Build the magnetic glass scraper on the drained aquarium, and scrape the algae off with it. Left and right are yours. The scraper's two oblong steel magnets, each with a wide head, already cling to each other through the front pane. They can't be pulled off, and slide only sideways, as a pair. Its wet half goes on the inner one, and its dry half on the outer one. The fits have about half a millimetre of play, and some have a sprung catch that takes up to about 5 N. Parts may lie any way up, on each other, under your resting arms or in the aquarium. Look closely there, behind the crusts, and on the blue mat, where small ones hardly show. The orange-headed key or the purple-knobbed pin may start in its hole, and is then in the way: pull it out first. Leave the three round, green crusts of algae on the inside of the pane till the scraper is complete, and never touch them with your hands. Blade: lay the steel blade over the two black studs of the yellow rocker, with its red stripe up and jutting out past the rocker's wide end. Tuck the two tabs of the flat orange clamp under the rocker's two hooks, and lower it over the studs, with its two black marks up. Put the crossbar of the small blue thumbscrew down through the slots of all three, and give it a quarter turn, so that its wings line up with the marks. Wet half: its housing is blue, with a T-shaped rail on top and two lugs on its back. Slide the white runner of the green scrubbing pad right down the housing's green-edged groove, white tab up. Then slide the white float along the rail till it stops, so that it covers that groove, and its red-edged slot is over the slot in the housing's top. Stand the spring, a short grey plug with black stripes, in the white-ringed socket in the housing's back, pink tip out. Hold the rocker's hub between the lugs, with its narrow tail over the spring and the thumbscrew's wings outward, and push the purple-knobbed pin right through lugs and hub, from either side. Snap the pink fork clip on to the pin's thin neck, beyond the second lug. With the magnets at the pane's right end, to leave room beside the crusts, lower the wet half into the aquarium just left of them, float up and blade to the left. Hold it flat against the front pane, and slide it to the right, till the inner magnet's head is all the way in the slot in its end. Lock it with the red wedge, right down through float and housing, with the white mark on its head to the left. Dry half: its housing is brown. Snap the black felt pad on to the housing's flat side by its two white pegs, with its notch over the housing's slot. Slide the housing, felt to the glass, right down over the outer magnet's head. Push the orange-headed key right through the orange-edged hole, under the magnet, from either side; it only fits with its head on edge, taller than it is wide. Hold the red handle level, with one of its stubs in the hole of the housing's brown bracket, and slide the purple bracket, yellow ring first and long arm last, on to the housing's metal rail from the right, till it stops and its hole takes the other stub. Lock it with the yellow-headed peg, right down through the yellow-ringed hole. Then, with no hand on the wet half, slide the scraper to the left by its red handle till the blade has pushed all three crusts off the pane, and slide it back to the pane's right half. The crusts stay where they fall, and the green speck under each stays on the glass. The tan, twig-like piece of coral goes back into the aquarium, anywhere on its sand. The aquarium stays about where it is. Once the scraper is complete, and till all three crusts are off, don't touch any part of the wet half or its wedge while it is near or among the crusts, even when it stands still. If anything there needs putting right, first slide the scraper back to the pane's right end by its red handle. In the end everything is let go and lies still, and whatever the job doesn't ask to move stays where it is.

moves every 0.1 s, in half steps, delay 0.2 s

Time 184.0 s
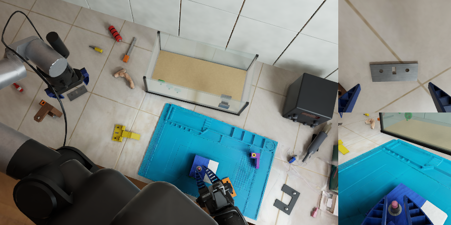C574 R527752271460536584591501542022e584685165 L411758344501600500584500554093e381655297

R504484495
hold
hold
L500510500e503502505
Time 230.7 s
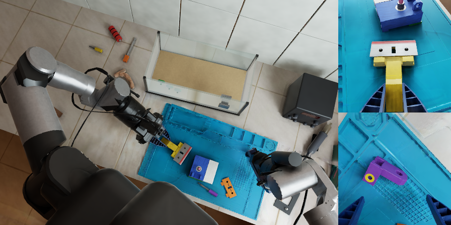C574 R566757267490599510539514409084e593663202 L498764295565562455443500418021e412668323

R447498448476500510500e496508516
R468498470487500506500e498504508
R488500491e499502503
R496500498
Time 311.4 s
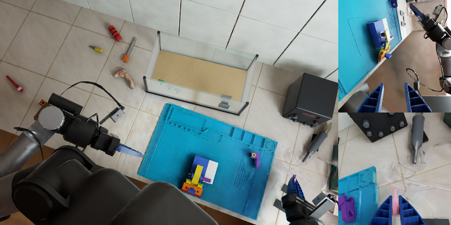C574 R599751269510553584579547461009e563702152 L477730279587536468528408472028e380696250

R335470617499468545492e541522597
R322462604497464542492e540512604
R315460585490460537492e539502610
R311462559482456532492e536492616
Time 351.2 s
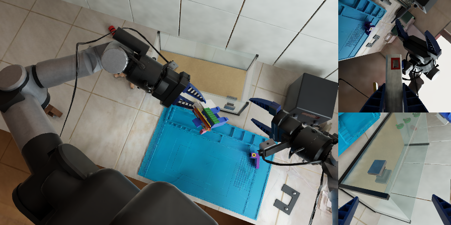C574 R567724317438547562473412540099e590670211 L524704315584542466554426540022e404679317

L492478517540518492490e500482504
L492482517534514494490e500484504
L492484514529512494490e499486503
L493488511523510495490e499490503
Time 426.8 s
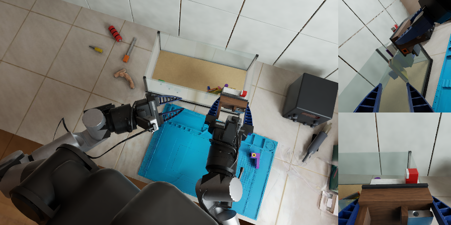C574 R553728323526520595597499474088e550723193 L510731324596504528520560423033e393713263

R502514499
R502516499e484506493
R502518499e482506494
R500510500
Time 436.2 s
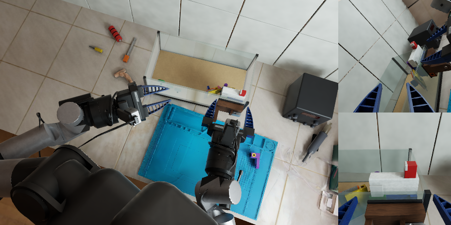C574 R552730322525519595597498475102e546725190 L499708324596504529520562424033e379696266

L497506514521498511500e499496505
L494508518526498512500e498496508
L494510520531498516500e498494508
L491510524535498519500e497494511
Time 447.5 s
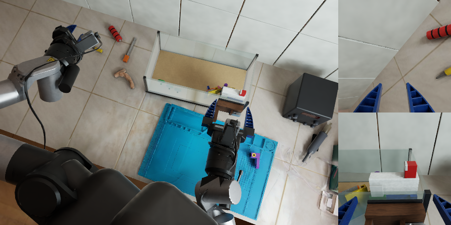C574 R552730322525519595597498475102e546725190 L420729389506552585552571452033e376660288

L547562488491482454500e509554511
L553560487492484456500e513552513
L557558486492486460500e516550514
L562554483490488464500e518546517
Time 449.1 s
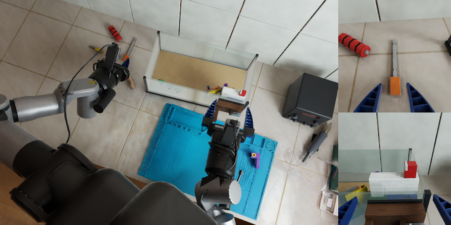C574 R552730322525519595597498475102e546725190 L455758379528557577594501465033e386686297

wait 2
L502516508e507516500
L506538525e522536505
L508544525499500503500e526538508
L507522512e516520507
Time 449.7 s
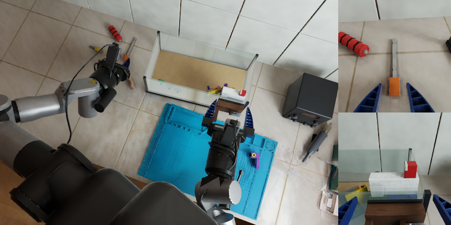C574 R552730322525519595597498475102e546725190 L456762381528557577594501465033e387688297

L507504503
hold
hold
hold
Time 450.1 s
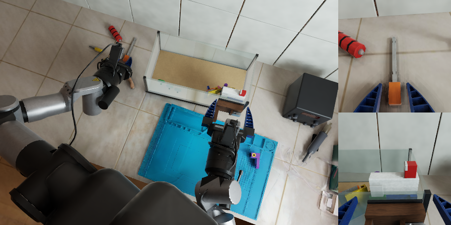C574 R552730322525519595597498475102e546725190 L457765383528557577594502465033e390691298

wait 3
L500502500499500498467
L500504500499500498467
L499504498500498500481
L499502498500498500486
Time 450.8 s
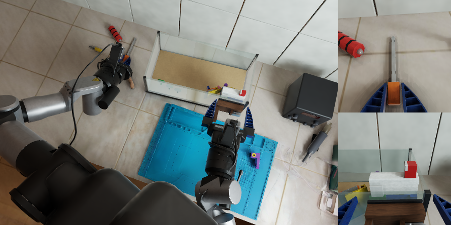C574 R552730322525519595597498475102e546725190 L457765383528558577594501465016e390692298

L499502498500500500486
L499502498500500500486
hold
hold
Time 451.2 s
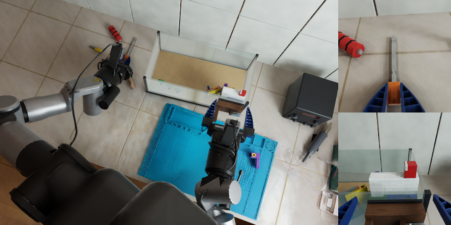C574 R552730322525519595597498475102e546725190 L457765383528557577594501465015e390692298

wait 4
R500488496e501500497
R498460482502502499500e505498492
R495432465e512496485
R485420456e516494483
R481426453e516494483
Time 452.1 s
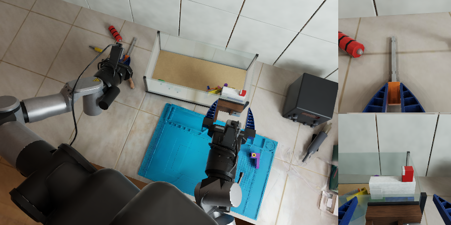C574 R552723319527519595596498473102e547724189 L457765383528557577594501465015e390692298

R484450465501498502500e510496489
R491480485e504498495
R498496497
hold
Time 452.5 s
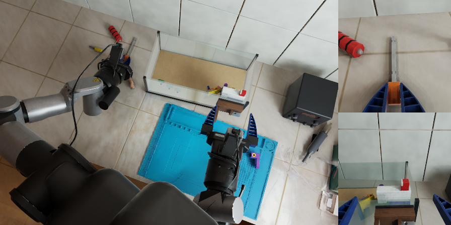C574 R549713312526519595597499474102e550723186 L457765383528557577594501465015e390692298

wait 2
R506502499500498493500e506498494
R520508495500498474500e511494479
R537522487498496450500e514490461
R531538478493490431500e515486444
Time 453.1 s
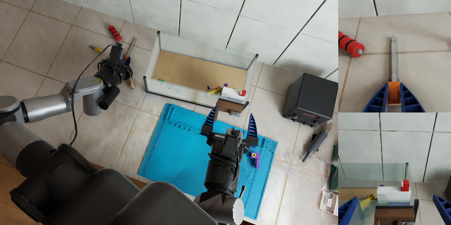C574 R551712311527515595596490475102e551722183 L457765383528557577594501465015e390692298

R522554470488484418500e519480435
R500572462484478413500e519474432
R483584457481472415500e518470433
R469594453477468427500e513470441
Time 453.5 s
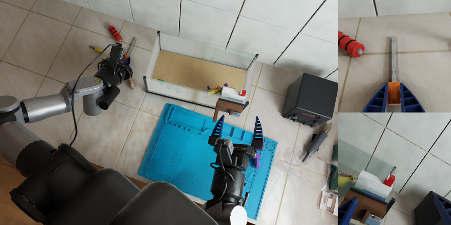C574 R555720306521505598576436487102e554719173 L457765383528557577594501465015e390692298

R470584455480472444500e510474454
R480558468486482466500e506484471
R492528486494492487500e503492489
R500506496
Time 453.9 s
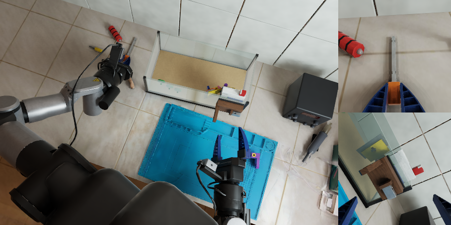C574 R549735298506512599543410509102e557714163 L457765383528557577594501465015e390692298

hold
hold
hold
hold
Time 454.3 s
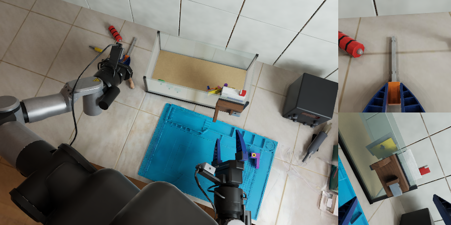C574 R549736297505513599542410509102e557713162 L457765383528557577594501465015e389689298

L497462499
L498422497
L498390489
L493390474
L490392464
L489390462
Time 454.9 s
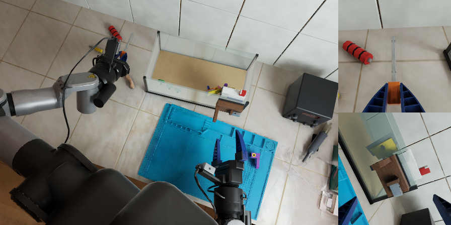C574 R549736297505513599542410509102e557713162 L455748379527558577594500466015e385675300

L496434479
L503482493
L504498500
L505494501
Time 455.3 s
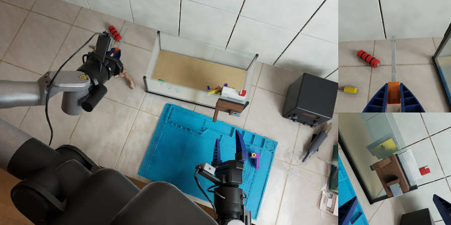C574 R549736297505513599542410509102e557713162 L453735374527558577594501466015e383659299

L507494503
L508492502
L508492502
L507494503
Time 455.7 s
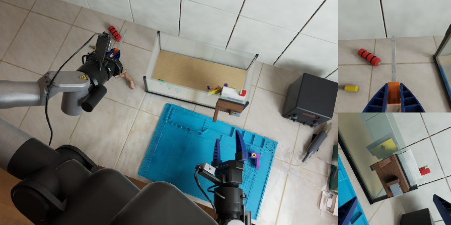C574 R549736297505513599542410509102e557713162 L453735374527558577594501466015e383658299

L507494503
L507494503
L507494503
L507494503
L505494501
L505494501
L505494501
L505496501
L504496502
L504496502
L504494502
L504494502
L505496501
L505496501
L504496502
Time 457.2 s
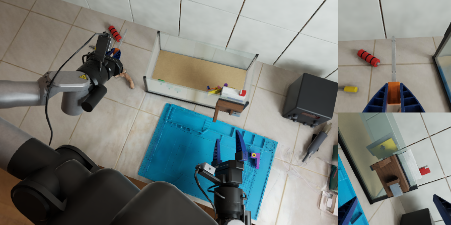C574 R549736297505513599542410509102e557713162 L453734374527558577594501466015e383658299

L504494502
L504494502
L505496501
L505496501
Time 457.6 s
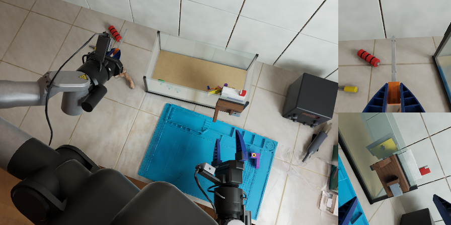C574 R549736297505513599542410509102e557713162 L453734374527558577594501466015e383658299

L505496501
L507494503e500500500
L513492502505508501490e497506495
L523490500508516502490e491516489
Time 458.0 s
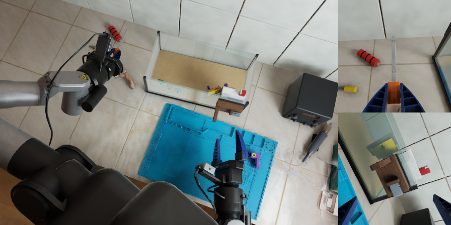C574 R549736297505513599542410509102e557713162 L453734374527558577594501466015e382659299

L531488497511522503490e488526484
L540484497518528503490e487534480
L546480495522532505490e487542475
L552480489525536506490e487550471
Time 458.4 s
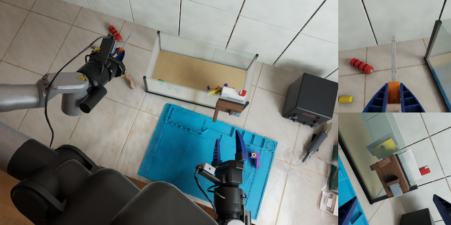C574 R549736297505513599542410509102e557713162 L459732373538552577587507451015e381664296

L556474484532538506490e489556467
L558474476537538510490e492562465
L563474469541540513490e497566464
L567474464543542513490e503570463
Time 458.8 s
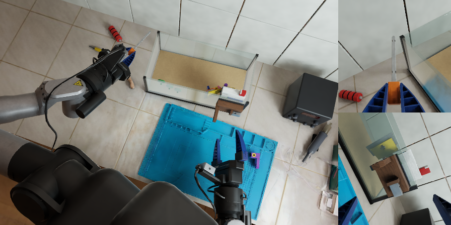C574 R549736297505513599542410509102e557713162 L470728369556538573569527433015e378675289

L565478458546540514490e508572460
L566478450551538514490e514574461
L567482445552536515490e521572461
L568484439554534516490e526572463
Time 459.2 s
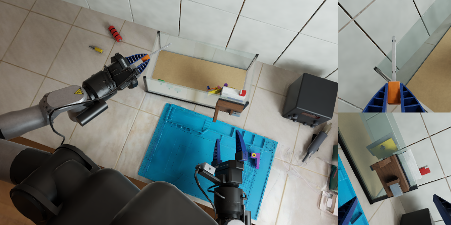C574 R549736297505513599542410509102e557713162 L484723360574522563542559431015e380689281

L567486438554532516490e532568464
L566492436553530514490e536564466
L565490437549526512490e538560467
L560494440547524511490e540554469
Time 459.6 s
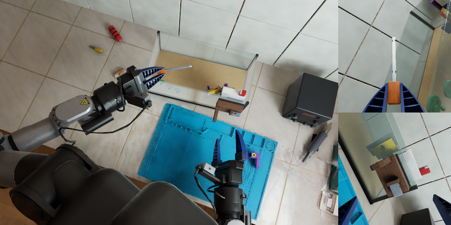C574 R549736297505513599542410509102e557713162 L498721346586509550517588455015e385703273

L558496438551524514490e541550470
L552498447542518507490e539542476
L545496454534514505490e533532482
L536498464526512505490e527524486
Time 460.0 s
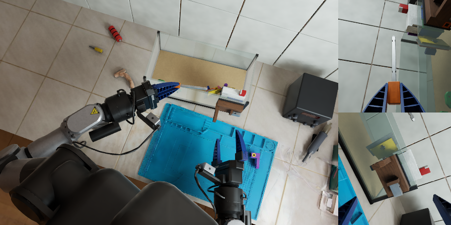C574 R549736297505513599542410509102e557713162 L509721334593502537503599485016e392713267

L527496474521508504490e520518490
L515498486511504503490e513510494
L507498493e506504499
L503494498
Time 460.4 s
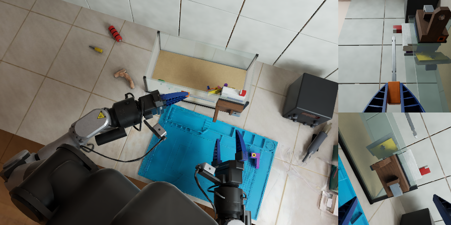C574 R549736297505513599542410509102e557713162 L515722328595501532499600499016e397717264

L502494499
L503496501
L503496501
L502496499
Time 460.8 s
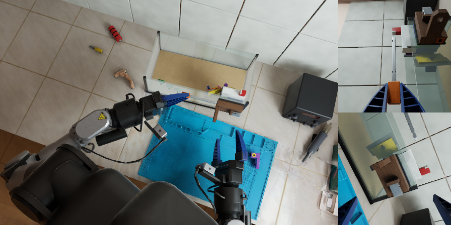C574 R549736297505513599542410509102e557713162 L515721328595501532499600500016e398718263

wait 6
L500512504e511510491
L499546510501500502490e529522478
L495580515e546532467
L497590507e556534461
L501576497e554530462
L502548496497498495490e539518476
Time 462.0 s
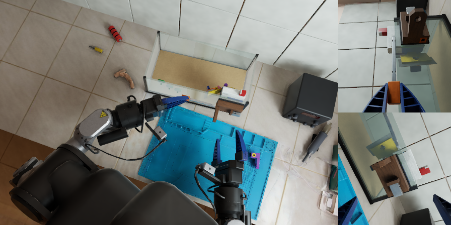C574 R549736297505513599542410509102e557713162 L515735328595501531498600501016e404722259

L501518502e518508491
L499504503
hold
hold
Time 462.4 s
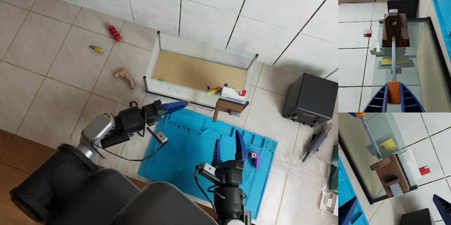C574 R549736297505513599542410509102e557713162 L515741328595500531500600500016e411725255

hold
L504510514e508504514
L515530536e527514533
L519532542e535516537
L512514523e520508521
L504500507
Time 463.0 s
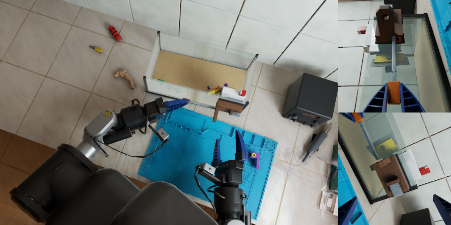C574 R549736297505513599542410509102e557713162 L517746333595500531500600500016e413726258

hold
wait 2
L499500498501496502490
L499500494503492501490
L499500491
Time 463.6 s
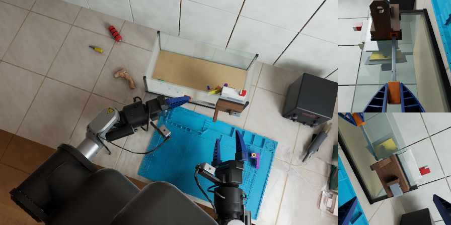C574 R549736297505513599542410509102e557713162 L518746334594500533500600500016e415727259

L500502496e493498500
Le491498505
hold
hold
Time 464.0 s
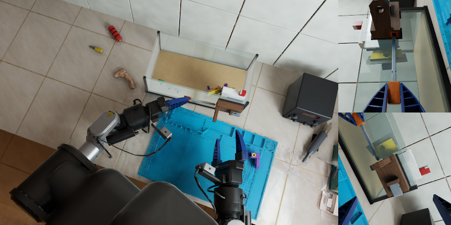C574 R549736297505513599542410509102e557713162 L518746333594499535500600501016e415727257

hold
L503500498
L506500499
L508500498
L510500496
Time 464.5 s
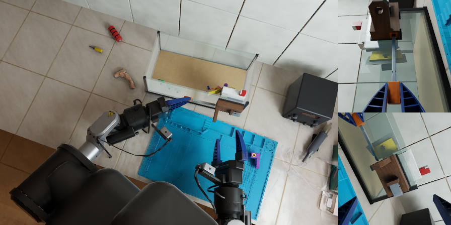C574 R549736297505513599542410509102e557713162 L518746333594500535500600501016e415727258

L508500498e491496512
L509498499e491496515
L510500496
L510498496
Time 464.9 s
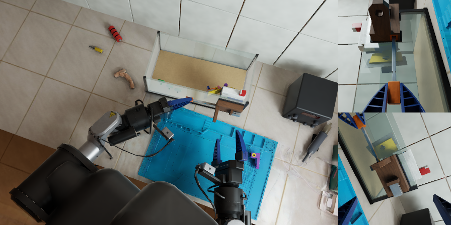C574 R549736297505513599542410509102e557713162 L519746333594500535500600501016e414727259

L511498498
L508500498
L508500498
L508500498e496498509
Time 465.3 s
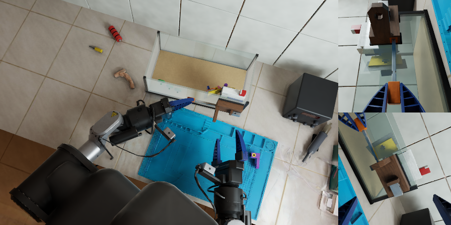C574 R549736297505513599542410509102e557713162 L521746332594500535500600501016e414727260

L511500498e496498512
L511500498
L506500499
L506500499
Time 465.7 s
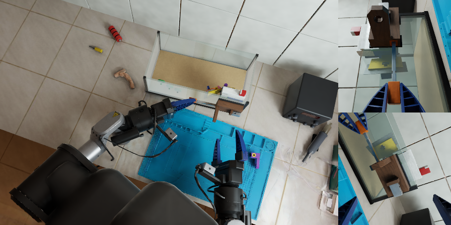C574 R549736297505513599542410509102e557713162 L523746332594500535500600501016e414727261

L508500498
L510500496
L511500498
L512500497
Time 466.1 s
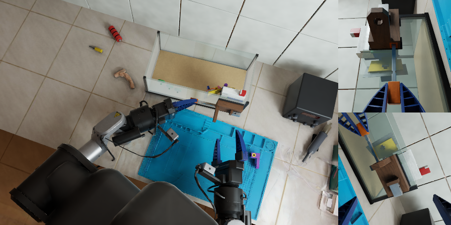C574 R549736297505513599542410509102e557713162 L524746331594500535500600501016e415727261

L512500497
L510500496e499498510
L510500496e497498511
L508500498
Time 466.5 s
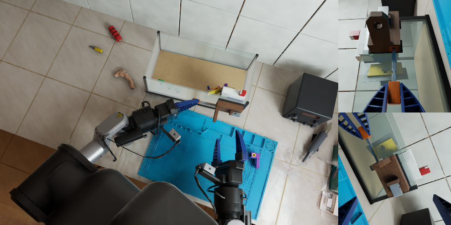C574 R549736297505513599542410509102e557713162 L526746331594499535500600501016e415727262

L508500498
L509500499
L511500498
L510500496
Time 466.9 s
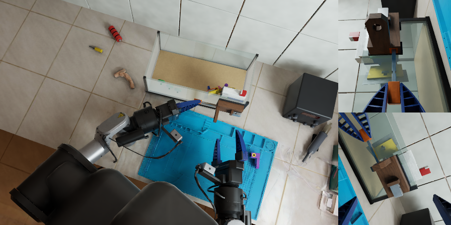C574 R549736297505513599542410509102e557713162 L527746331594500535500600501016e415727263

L508500498
L508500498
L511500498
L511500498
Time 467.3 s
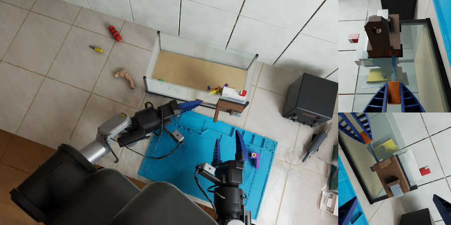C574 R549736297505513599542410509102e557713162 L528746330594500535500600501016e416727263

L510500496
L508500498
L508500498e499498510
L510500496e499498510
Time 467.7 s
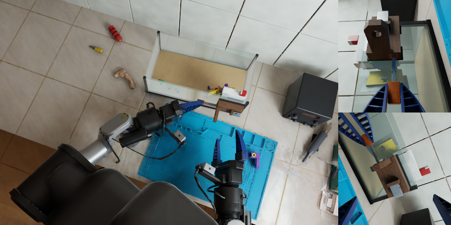C574 R549736297505513599542410509102e557713162 L530746330594500535500600501016e417728263

L511500495
L512500497
L506500499
L506500499
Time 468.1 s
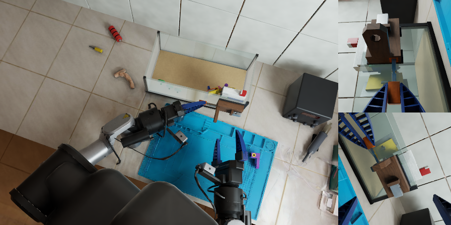C574 R549736297505513599542410509102e557713162 L531746330594500535500600501016e417728264

L508500498
L512500497
L512500497
L508498498
